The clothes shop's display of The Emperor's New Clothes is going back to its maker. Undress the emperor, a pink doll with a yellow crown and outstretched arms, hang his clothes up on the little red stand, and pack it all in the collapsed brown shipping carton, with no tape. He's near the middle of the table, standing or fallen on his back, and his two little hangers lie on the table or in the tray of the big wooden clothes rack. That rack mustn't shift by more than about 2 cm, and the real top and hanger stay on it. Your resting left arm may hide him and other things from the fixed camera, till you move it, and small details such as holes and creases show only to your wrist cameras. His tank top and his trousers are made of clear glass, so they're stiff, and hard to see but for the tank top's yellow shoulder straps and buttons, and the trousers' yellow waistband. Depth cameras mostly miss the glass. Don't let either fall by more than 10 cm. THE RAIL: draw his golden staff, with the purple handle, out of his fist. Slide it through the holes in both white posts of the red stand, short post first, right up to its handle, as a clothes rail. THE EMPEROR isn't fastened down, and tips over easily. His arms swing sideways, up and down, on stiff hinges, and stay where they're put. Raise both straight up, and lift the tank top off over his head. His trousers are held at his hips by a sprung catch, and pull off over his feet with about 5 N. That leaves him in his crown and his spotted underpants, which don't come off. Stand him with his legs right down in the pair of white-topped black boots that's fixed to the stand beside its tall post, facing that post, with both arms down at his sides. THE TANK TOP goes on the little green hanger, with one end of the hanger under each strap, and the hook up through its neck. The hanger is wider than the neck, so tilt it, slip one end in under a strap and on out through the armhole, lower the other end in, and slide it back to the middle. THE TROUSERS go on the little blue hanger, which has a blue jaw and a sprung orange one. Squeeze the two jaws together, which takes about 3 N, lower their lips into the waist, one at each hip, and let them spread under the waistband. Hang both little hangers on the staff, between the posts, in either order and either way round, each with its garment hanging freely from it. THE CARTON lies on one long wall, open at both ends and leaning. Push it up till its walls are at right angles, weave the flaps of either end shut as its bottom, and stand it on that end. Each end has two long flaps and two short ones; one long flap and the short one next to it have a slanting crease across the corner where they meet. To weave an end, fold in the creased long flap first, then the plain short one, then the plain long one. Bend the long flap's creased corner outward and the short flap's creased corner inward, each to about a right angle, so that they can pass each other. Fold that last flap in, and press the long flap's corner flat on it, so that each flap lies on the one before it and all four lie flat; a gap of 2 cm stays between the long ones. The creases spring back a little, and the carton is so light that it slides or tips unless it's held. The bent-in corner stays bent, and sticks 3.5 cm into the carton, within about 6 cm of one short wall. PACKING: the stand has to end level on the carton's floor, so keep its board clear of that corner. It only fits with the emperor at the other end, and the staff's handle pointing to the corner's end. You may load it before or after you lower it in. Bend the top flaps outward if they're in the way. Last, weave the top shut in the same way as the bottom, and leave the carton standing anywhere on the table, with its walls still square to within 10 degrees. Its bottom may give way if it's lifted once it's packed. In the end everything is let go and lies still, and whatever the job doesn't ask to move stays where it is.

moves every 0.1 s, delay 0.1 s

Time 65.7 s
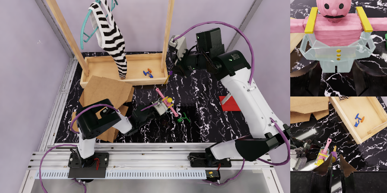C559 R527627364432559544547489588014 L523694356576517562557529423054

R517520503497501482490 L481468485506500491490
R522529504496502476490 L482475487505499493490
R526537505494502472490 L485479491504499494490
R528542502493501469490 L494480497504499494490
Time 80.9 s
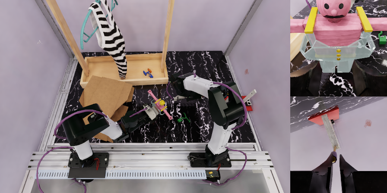C559 R589683368575563522500467594014 L516686350577507563559529425054

R497500497
R498500498
R497501499
R498501500
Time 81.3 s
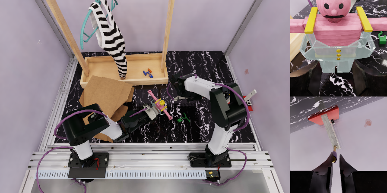C559 R589683367574563523499466594014 L516686350577507563559529425054

R499501500
hold
R498501499
R497501500
R497501500
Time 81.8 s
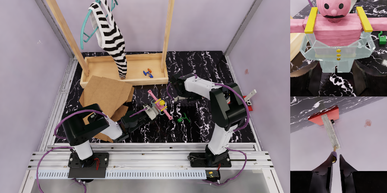C559 R589683367574563523499466594014 L516686350577507563559529425054

R498501500
R498501500
R498501500
R497501500
R497501500
R498500500
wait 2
R498501500
R498501500
hold
R501500500
R502500500
R504500500
R505500500
R506500500
R508500501
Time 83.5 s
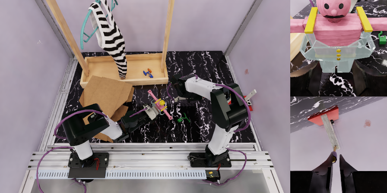C559 R590683367574563524498466594014 L516686350577507563559529425054

R507500501
R507499501
R505500501
R503500501
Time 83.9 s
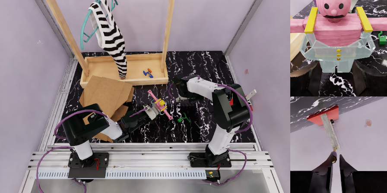C559 R592683367574563524498466594014 L516686350577507563559529425054

hold
hold
hold
R505500500
R509500500
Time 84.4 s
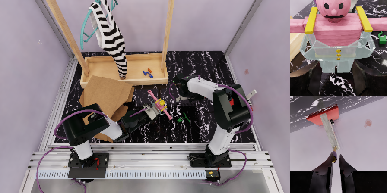C559 R592683367574563524498466594014 L516686350577507563559529425054

R513500500
R515500501
R515500501
R515500501
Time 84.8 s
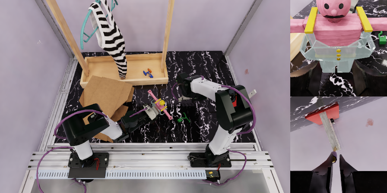C559 R596683367574563524499466594014 L516686350577507563559529425054

R515500502
R514500502
R514500503
R514500503
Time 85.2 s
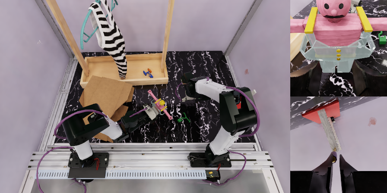C559 R601683366574563523499467594014 L516686350577507563559529425054

R514500503
R514500503
R514500503
R513501504
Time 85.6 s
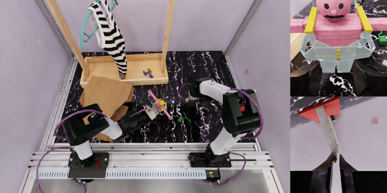C559 R606683366574563523499467594014 L516686350577507563559529425054

R509501504
R507501504
R506501504
R508500503
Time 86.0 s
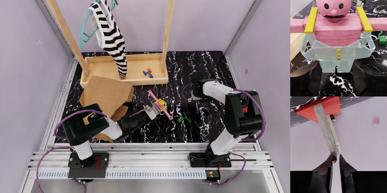C559 R609683366574563523498467595014 L516686350577507563559529425054

R506500503
R506500503
R506501504
R505501503
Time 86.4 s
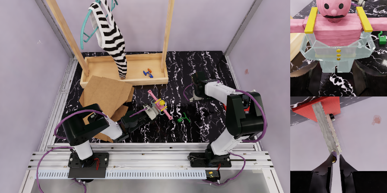C559 R612683366574563523498467595014 L516686350577507563559529425054

R504501503
R501500503
R500500503
R500500503
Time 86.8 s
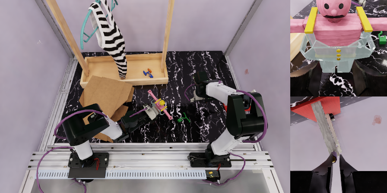C559 R613683366574563523498468595014 L516686350577507563559529425054

R500501503
R500500503
R499501502
R499501502
R499501502
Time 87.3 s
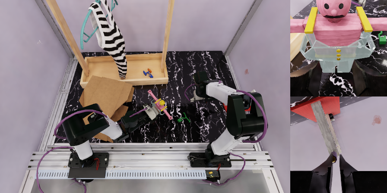C559 R613683367574563523498467594014 L516686350577507563559529425054

R499501502
R499501502
hold
hold
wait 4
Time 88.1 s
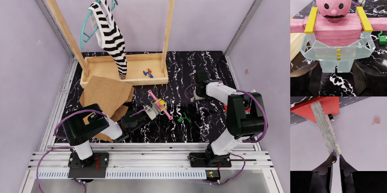C559 R613683367574563524498467594014 L516686350577507563559529425054

R500500500500499500490
hold
R500500500500498499490
R500500499
R500501499500497499490
R500500499499497499490
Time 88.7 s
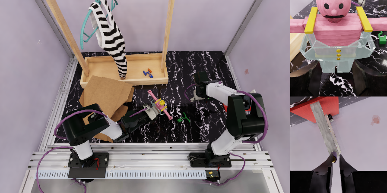C559 R613683367574563525497466594014 L516686350577507563559529425054

R499500500
hold
hold
hold
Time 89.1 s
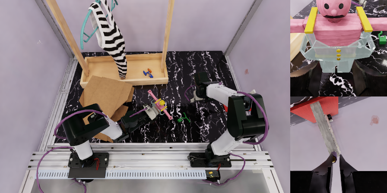C559 R613683367574562526496466594014 L516686350577507563559529425054

R501500500
hold
R503500500
R503500500
R504500500
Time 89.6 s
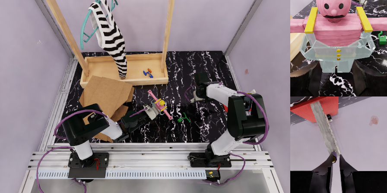C559 R613683367574562526495467594014 L516686350577507563559529425054

R505500499
R505500499
R505500499
R504500499
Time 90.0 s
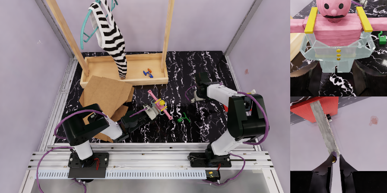C559 R613683367574562527494467594014 L516686350577507563559529425054

R503500499
R502500499
R502500499
R502500499
R502500499
R502500499
R502500498
R502500499
R502500499
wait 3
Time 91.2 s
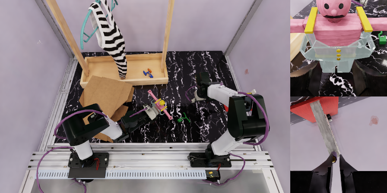C559 R614683367574562527494467594014 L516686350577507563559529425054

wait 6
R500500499500501500490
hold
hold
hold
R501499499
R502500499
R503499500
R503499500
R504500500
R504500500
R503500500
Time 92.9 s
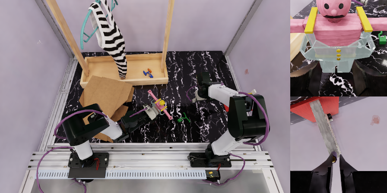C559 R615683367574562526495466594014 L516686350577507563559529425054

R502500500
hold
hold
hold
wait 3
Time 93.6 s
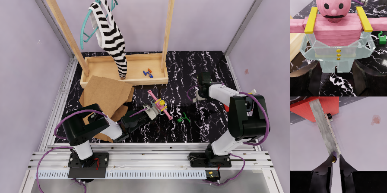C559 R616683367574562526495466594014 L516686350577507563559529425054

hold
R501500500
R503500500
R504499500
R505500500
R505500501
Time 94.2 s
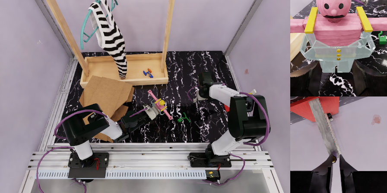C559 R617683367574562526495466594014 L516686350577507563559529425054

R506500501
R507500500
R500500500500500500490
R500500500
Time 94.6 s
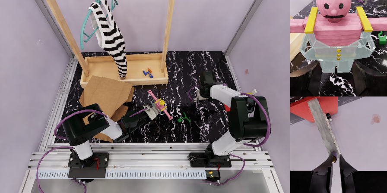C559 R617683368573563527496465594014 L516686350577507563559529425054

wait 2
R499501500
hold
R499501500499500500524
R499500500499500500524
R499501499499500500521
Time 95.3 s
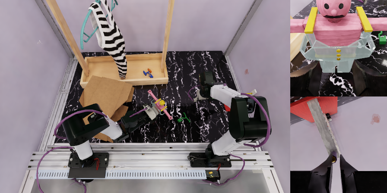C559 R617683368573563527496464593014 L516686350577507563559529425054

R499501500
hold
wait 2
R493497498
R487493496
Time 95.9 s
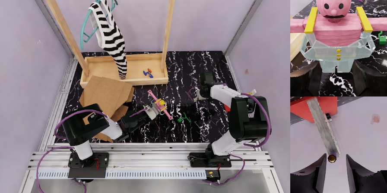C559 R617683368573563527496465593036 L516686350577507563559529425054

R487489496495500502500
R489483499491500505500
R498480503487501509506
R504483503484501511506
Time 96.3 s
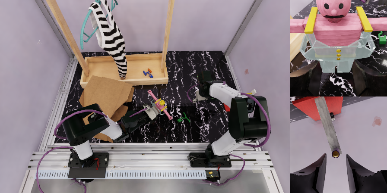C559 R615682366572565523495471596036 L516686350577507563559529425054

R505494498484500510505
R506503495482499509500
R503506495481498508500
R504502499483497508500
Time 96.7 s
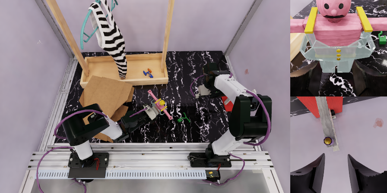C559 R617676367566573516499478598042 L516686350577507563559529425054

R502500501487498506500
R503500500488498506500
R502500500487498506500
R503501501488498506500
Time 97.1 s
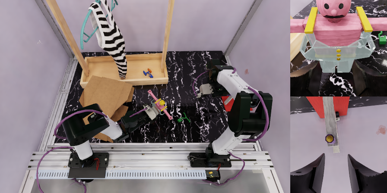C559 R619675367562578507500491600042 L516686350577507563559529425054

R502501501490498505500
R499502500492498504500
R498502500494498503500
R498502501495498502500
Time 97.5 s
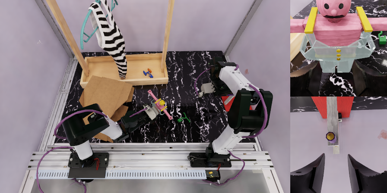C559 R620675367559581503499497600042 L516686350577507563559529425054

R498501502496499501500
R499501502497499501500
R499501503
R499501503
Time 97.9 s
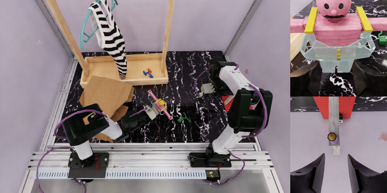C559 R620675367558581501499499600042 L516686350577507563559529425054

R499501503
R499501503
R499501503
R499501502
hold
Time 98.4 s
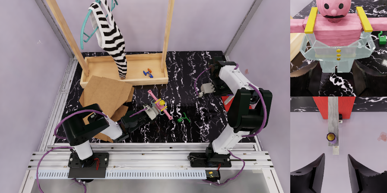C559 R620675367558581501499500600042 L516686350577507563559529425054

hold
hold
hold
hold
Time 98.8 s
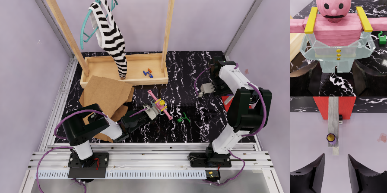C559 R619676367558582500498501600042 L516686350577507563559529425054

R503505500
R507511500
R507511500
R507514499
R506516499
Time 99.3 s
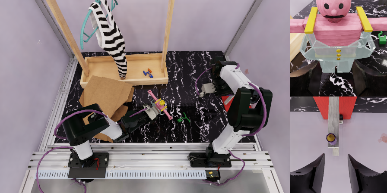C559 R621676367557582500498502600042 L516686350577507563559529425054

R506517498
R506517498
R506516499
R505516499
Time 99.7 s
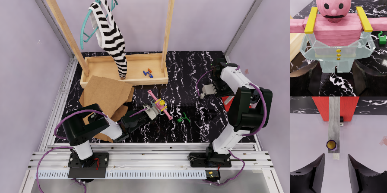C559 R623679367557582499498502600042 L516686350577507563559529425054

R505515499
R504514499
R503511499
R501509499
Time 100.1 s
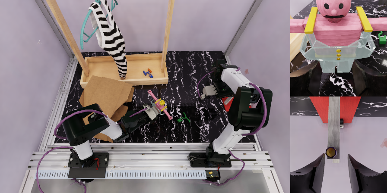C559 R624681367557582499498502600042 L516686350577507563559529425054

R501508498
R500508498
R500508497
R500508497
R501508497
R500508497
R500508497
R500508497
R500508497
R500508497
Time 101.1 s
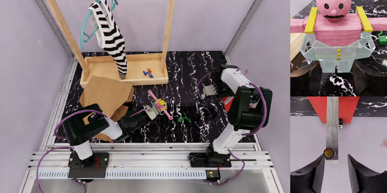C559 R624682367557582500498501600042 L516686350577507563559529425054

R500506497
R500504499
hold
hold
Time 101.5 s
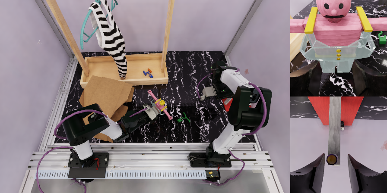C559 R624683367557582500498502600042 L516686350577507563559529425054

hold
hold
hold
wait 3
R501499500500500500467
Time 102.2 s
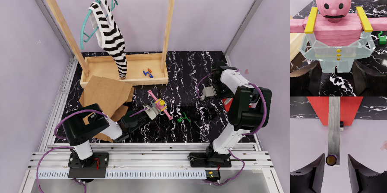C559 R624683367557582500498502600042 L516686350577507563559529425054

R501499500500500500467
R500500500500500500477
R500499499500500500490
R500499499500500500490
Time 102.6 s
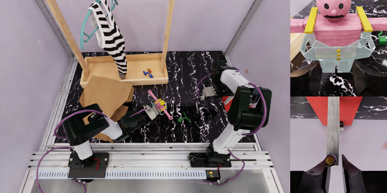C559 R624683367557582500498502600021 L516686350577507563559529425054

R500499499500500500490
R499494500
R498488500
R483488502500498500490
R468488505501497500490
R470488504501497500490
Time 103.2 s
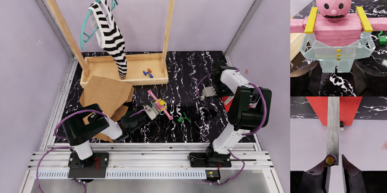C559 R623683367557582500497502600021 L516686350577507563559529425054

R463488507501497500490
R462488506502498500490
R470488506
R464489506502498499490
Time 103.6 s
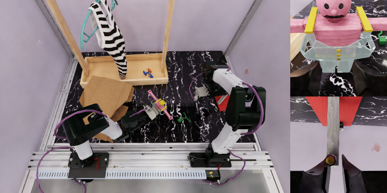C559 R612683368556583502492503600021 L516686350577507563559529425054

R464489505502499498490
R471489504
R466489505502499498490
R468489505503500498490
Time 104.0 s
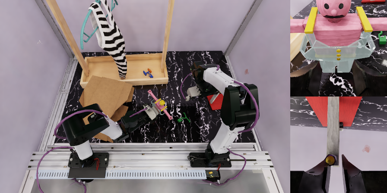C559 R601683370556583504488503599021 L516686350577507563559529425054

R471489504502500498490
R471489504502499499490
R476489502
R479489502502500499490
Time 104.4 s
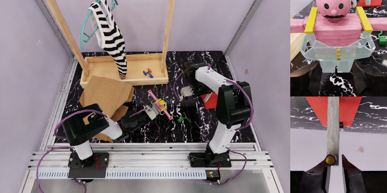C559 R593683371556583506485503599021 L516686350577507563559529425054

R481489502
R484489502
R487489502501500498490
R491492501
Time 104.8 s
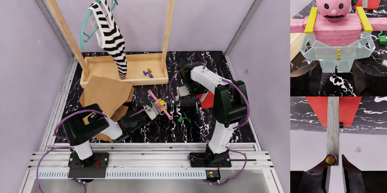C559 R588683372555583507485502599021 L516686350577507563559529425054

R493495500
R494496500
R495498500
R495500500
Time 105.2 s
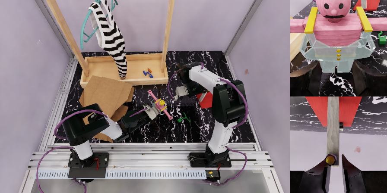C559 R586684372556583507485502599021 L516686350577507563559529425054

R496500500
R496499500
R496499500
R496500500
R496499500
R496499500
R496500500
R496499500
R496499500
R496499500
R496499500
R496499500
R496499500
R497500500
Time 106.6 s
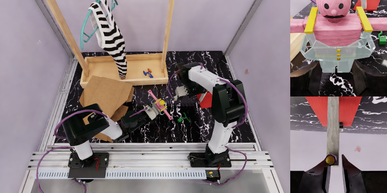C559 R586684372557582507485502599021 L516686350577507563559529425054

R498500500
R498500500
R499500501
R499500501
R499500501500500501525
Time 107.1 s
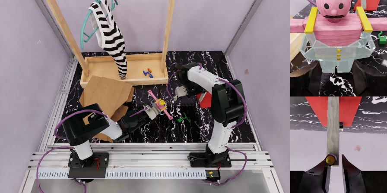C559 R586684372558581507485502599021 L516686350577507563559529425054

R499500501500500501525
R499499501500500501521
hold
R500498501
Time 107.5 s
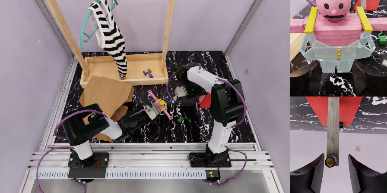C559 R585684372558581507485502599044 L516686350577507563559529425054

R500498501
R500498501
R496492500
R492486499
R485477498
R481469497
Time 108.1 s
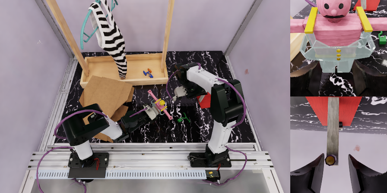C559 R584683372557581508484502599044 L516686350577507563559529425054

R485464496
R490462493
R490470492502507504500
R485478491506511508500
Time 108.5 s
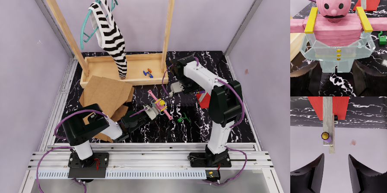C559 R578673373556582511483498599044 L516686350577507563559529425054

R479487492510515512500
R475492493512517514500
R473493495513518516495
R471494495513519517495
